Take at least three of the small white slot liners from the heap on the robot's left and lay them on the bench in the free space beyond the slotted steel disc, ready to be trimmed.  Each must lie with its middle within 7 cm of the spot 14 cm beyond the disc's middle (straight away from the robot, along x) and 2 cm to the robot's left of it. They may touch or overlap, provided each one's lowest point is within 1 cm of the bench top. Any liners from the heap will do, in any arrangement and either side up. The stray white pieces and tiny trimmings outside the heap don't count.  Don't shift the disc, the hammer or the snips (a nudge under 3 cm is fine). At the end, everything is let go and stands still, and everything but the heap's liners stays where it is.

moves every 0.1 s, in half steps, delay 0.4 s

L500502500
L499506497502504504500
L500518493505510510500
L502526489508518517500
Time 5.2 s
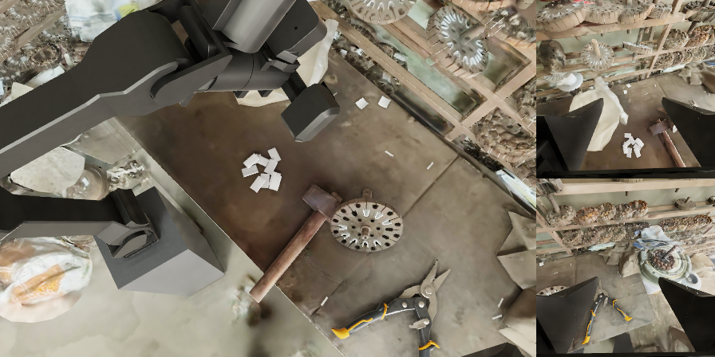C574 R576621228566566536549498413086 L516620327565565539550502414086

L501534487512522522500
L500538486514526526500
L499544480515532529500
L498548477515538531500
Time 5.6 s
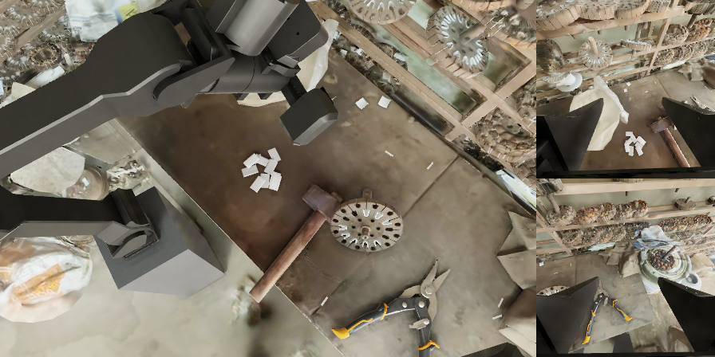C574 R576621228566566536549498413085 L516623326563568537544508411086

L497554475516542534500
L494556472516546534500
L491558470516548534500
L487558468518552535500
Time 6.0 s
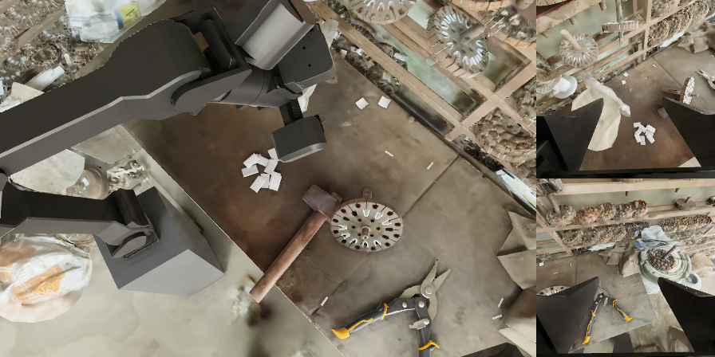C574 R576621228566566536549498413085 L515631323557576531521523405086

L486558467517556537500
L481556466515560536500
L478556467513560535500
L477554466510560533500
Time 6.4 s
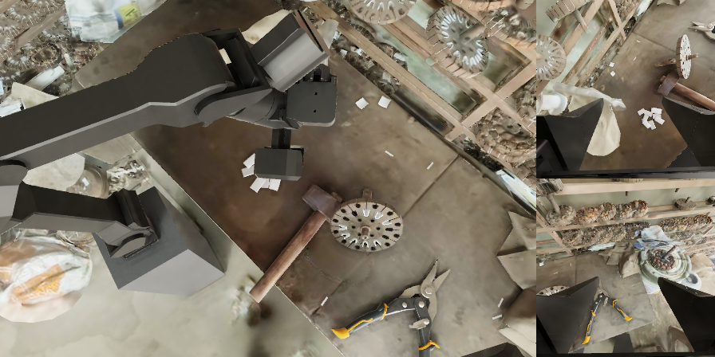C574 R576621228566566536549498413085 L513642316546586522481533408086

L474550467507560533500
L473546468507560530500
L472544470505560529500
L472540470504558527500
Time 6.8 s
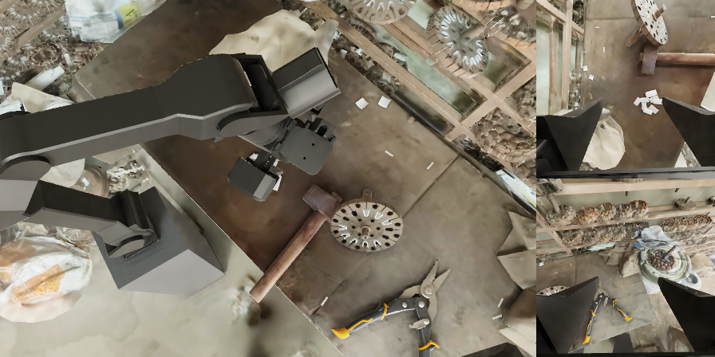C574 R576621228566566536549498413085 L509653310532594513438531428086

L472534473501554524500
L473530475500550522500
L474528478499546521500
L477524480498540518500
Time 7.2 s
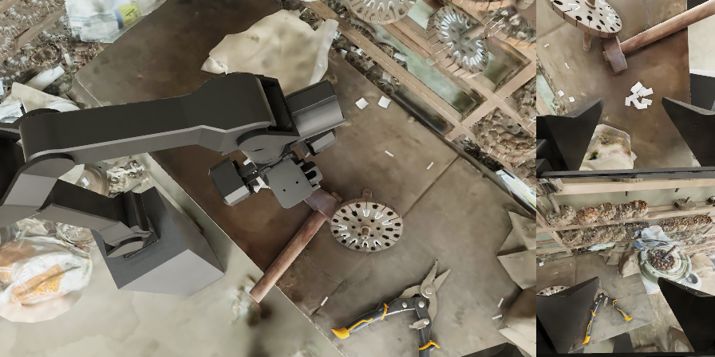C574 R576621228566566536549498413085 L503662304516599505409516461086

L479518484499534513500
L483514486498526511500
L487510491497520508500
L493506496497512505500
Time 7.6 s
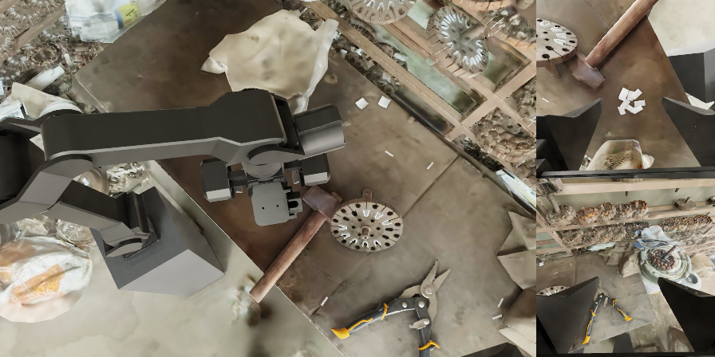C574 R576621228566566536549498413085 L498667299503600501400503492086

hold
hold
hold
hold
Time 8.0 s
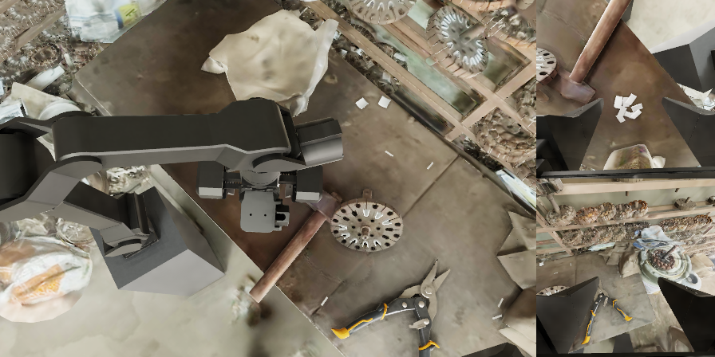C574 R576621228566566536549498413085 L496669297497600499400497507086

hold
L499502502501504498500
L498508506500512500500
L499516513500524500500
L498520518500534500500
L496526521502542501500
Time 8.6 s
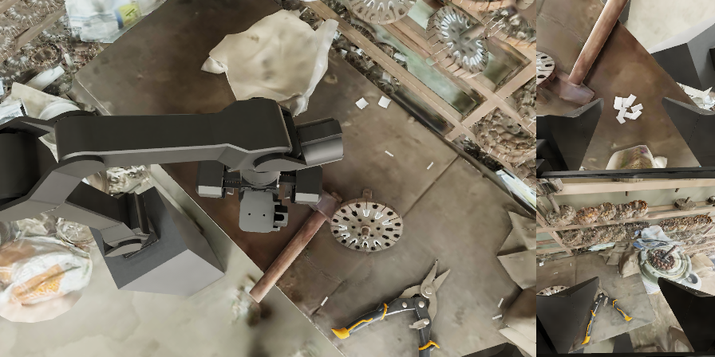C574 R576621228566566536549498413085 L496669297497600499400497507086

L495528523502544501500
L495528523500544500500
L494524520500538500500
L496520514499530502500
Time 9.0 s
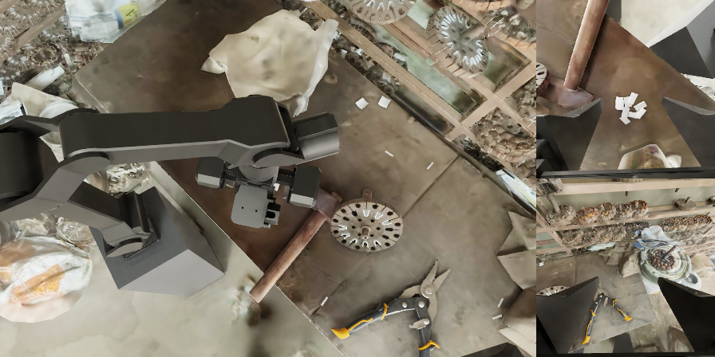C574 R576621228566566536549498413085 L495673300497600499404498529086

L496512509500518500500
L498506503500508500500
hold
hold
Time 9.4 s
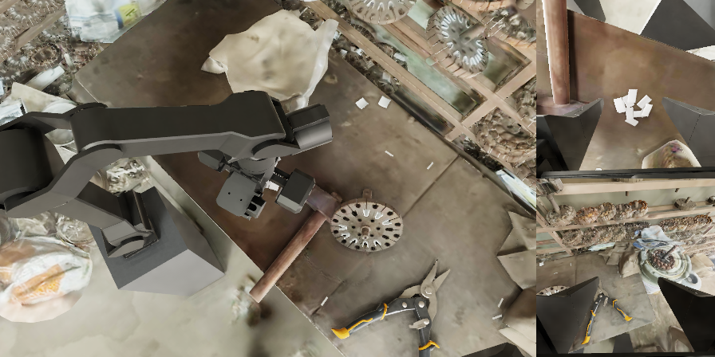C574 R576621228566566536549498413085 L494677304497600499415498553086

hold
hold
L500508500500502500460
L500516500500502500460
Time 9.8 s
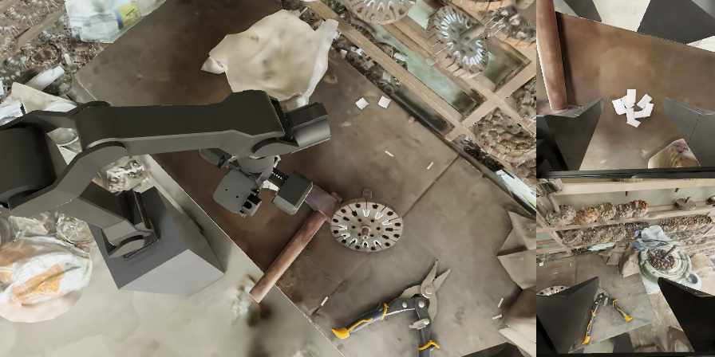C574 R576621228566566536549498413085 L494678305497600499417498556086

L500518500500502500460
L498516499500500500477
L500512500
L500512500500502500500
L498512499
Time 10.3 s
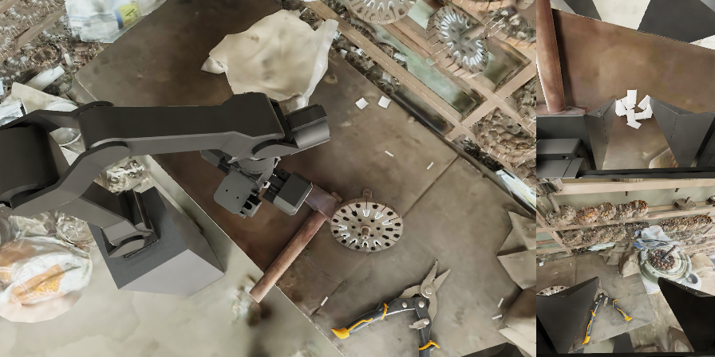C574 R576621228566566536549498413085 L494680305497600499417498556028

L498512499
L498510499
L499510502
L500510500
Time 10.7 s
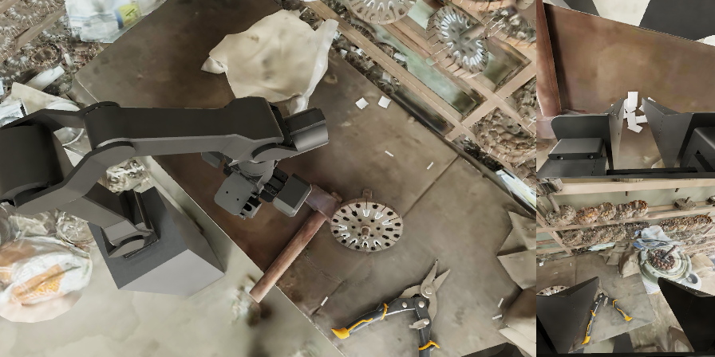C574 R576621228566566536549498413085 L494683305497600499418498557026

L500510500
L498510499
L500508500
L500508500
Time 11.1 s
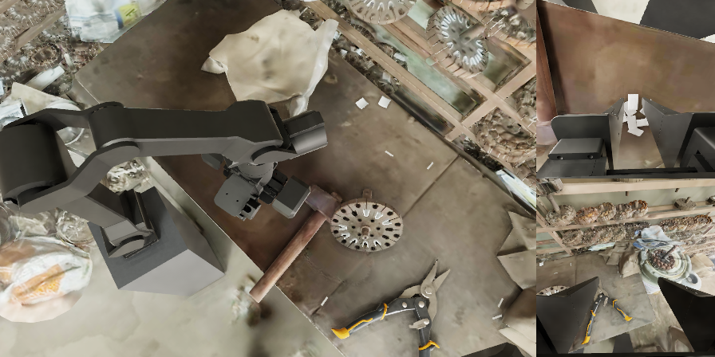C574 R576621228566566536549498413085 L494685304497600499418498557026

L498508499
L498508499
L498510499
L500508500
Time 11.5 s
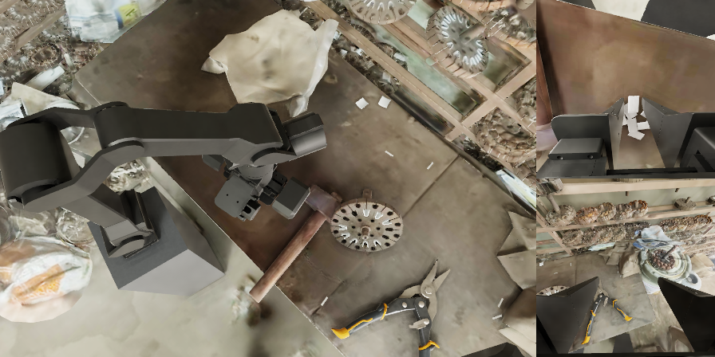C574 R576621228566566536549498413085 L494686305497600499418498557026

L498504499
hold
hold
hold
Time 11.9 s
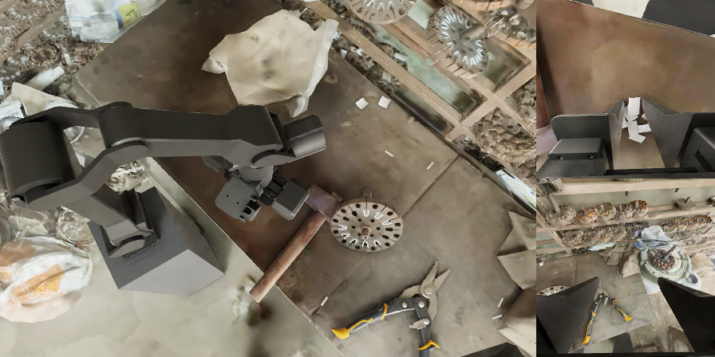C574 R576621228566566536549498413085 L494688304497600499418498557026

L498502499499500502484
L498502499499500502484
L499494502502500501495
L499484502
L502474501
L503468499
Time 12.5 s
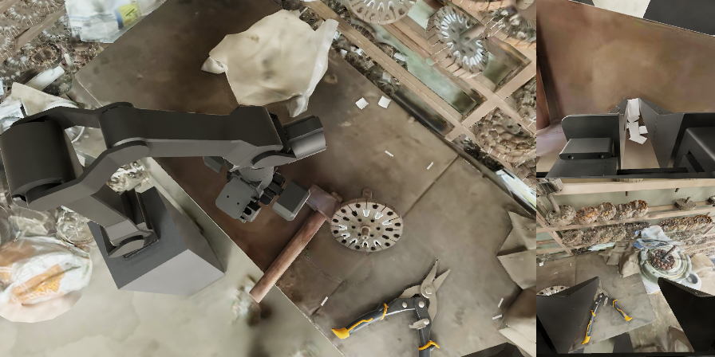C574 R576621228566566536549498413085 L494688304498600498418499557015

L502478501498500499506
L500480500498484499500
L503476499500468500500
L504470500501460498500
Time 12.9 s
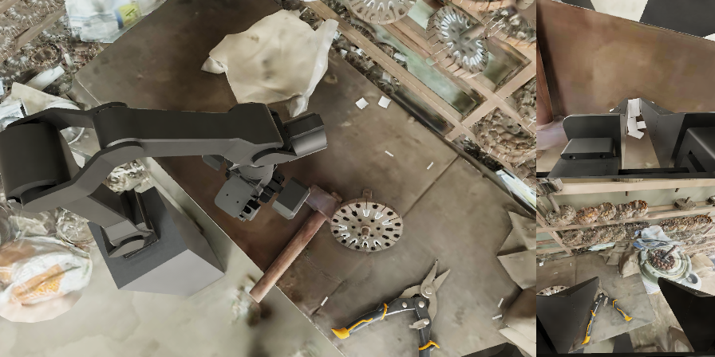C574 R576621228566566536549498413085 L494684305497600499418498558015

L502470501500460500500
L502482501498478499500
L502494501500492500500
hold
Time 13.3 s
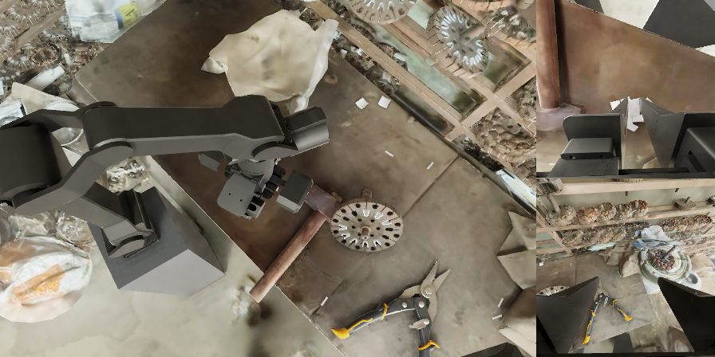C574 R576621228566566536549498413085 L494680304496600499409497542015

hold
hold
hold
L507496500
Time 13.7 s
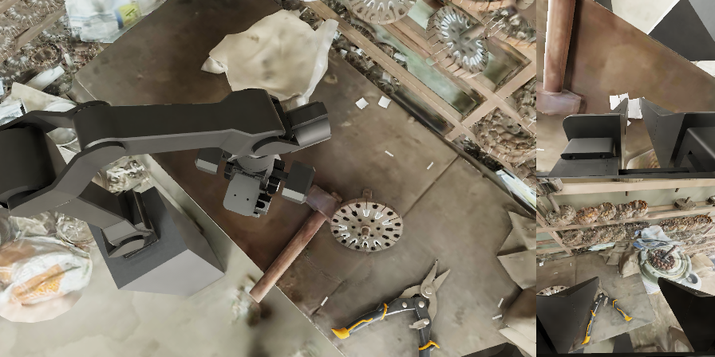C574 R576621228566566536549498413085 L494677304496600499406497533015

L523492505500498496500
L547488511502494494500
L570484517504490491500
L591480521503488488500
L607480522504486486500
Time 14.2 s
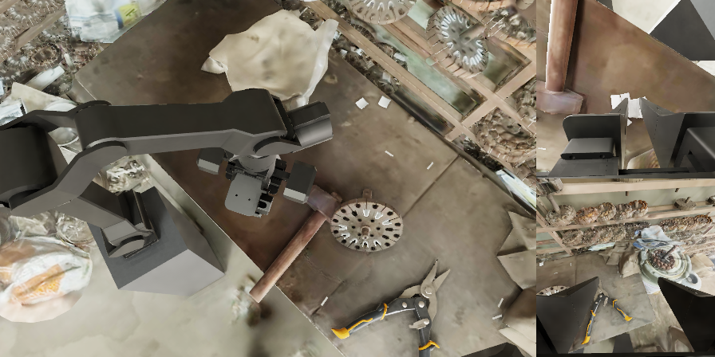C574 R576621228566566536549498413085 L496677305497600499406498533015

L620480520503484485500
L628484516502482482500
L632488514502482482500
L633492512500482481500
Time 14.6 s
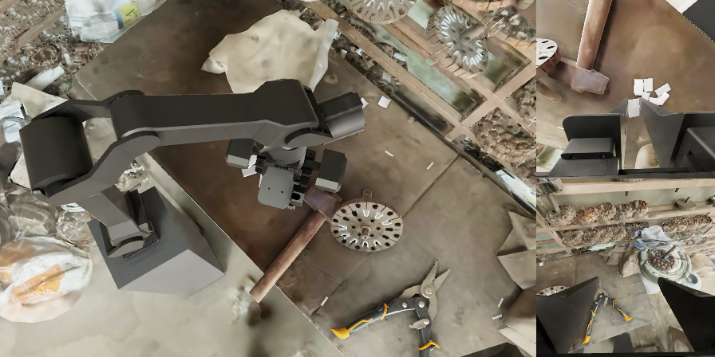C574 R576621228566566536549498413085 L513674309504600502403504525015

L630496505500482481500
L623502501498484482500
L614506497498484482500
L600508493496486483500
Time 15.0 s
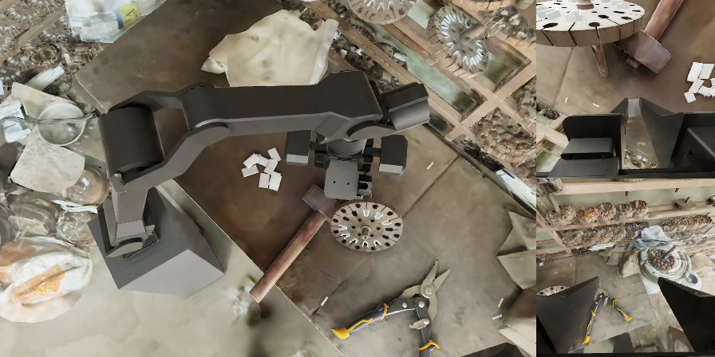C574 R576621228566566536549498413085 L539672312516599505402515513015

L584508492497488486500
L566508493498490489500
L549506494498492492500
L529504495499496494500
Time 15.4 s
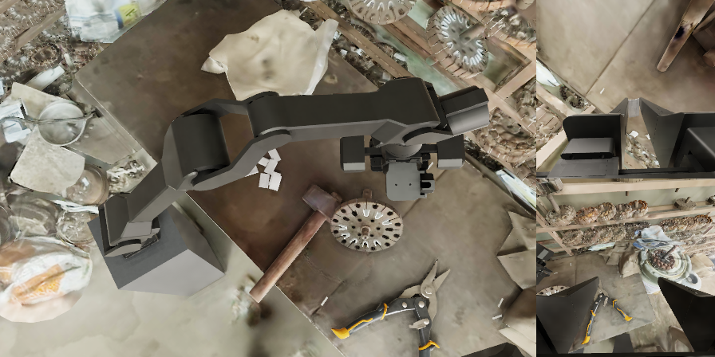C574 R576621228566566536549498413085 L562674312527596506404527502015

L511502498
hold
hold
hold
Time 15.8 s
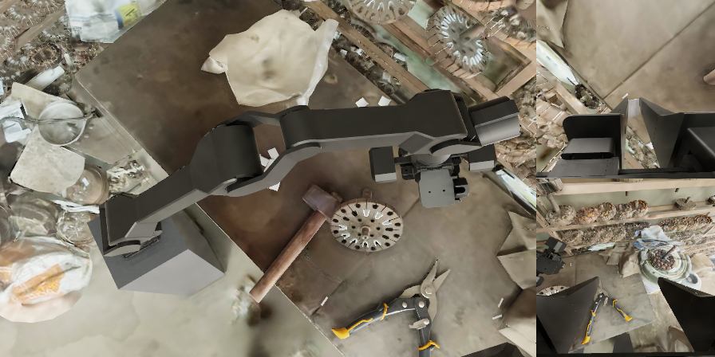C574 R576621228566566536549498413085 L573676310532594507405533497015

hold
L502520501
L500558500
L497572501
L498544499
L500508500
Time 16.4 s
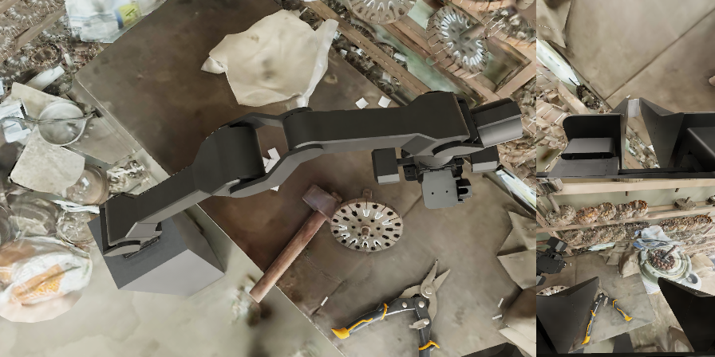C574 R576621228566566536549498413085 L573677310533594507406533497015

hold
hold
hold
L500496500500500500517
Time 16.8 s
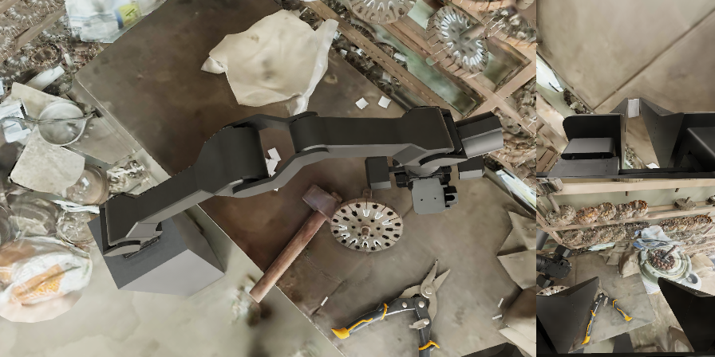C574 R576621228566566536549498413085 L573686310532594507406533497015

L498494499500500500517
L494484498500500500510
L489478498
L488474500
L488472497
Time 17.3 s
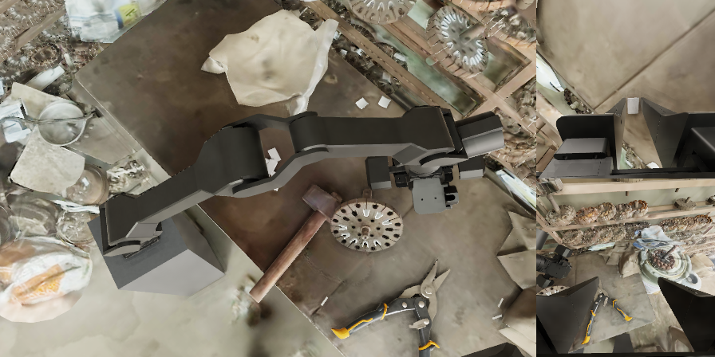C574 R576621228566566536549498413085 L573686310533594507406533497034

L488472497
L489474498
L488476497
L489476498
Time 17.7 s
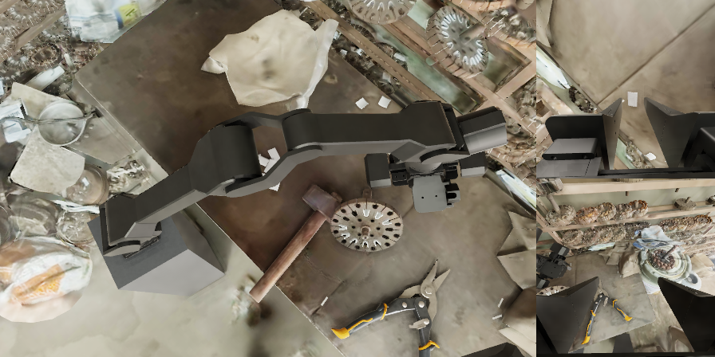C574 R576621228566566536549498413085 L571681310533594507406533497032

L494484498
L498496499
hold
hold
